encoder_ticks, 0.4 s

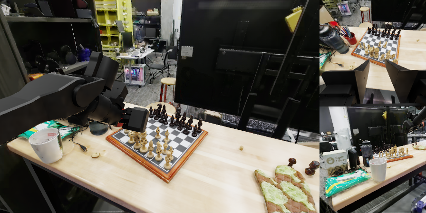R joints 4 70 69 -42 -1 -1, 349 25 249, 73 6 -68, 9 -100 1, 37. Camera 13 -218 524, 82 31 -48, 38 -93 4
2092,2842,2833,1568,2040,2032,37

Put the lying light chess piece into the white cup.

2247,2977,2800,1573,2047,2037,46
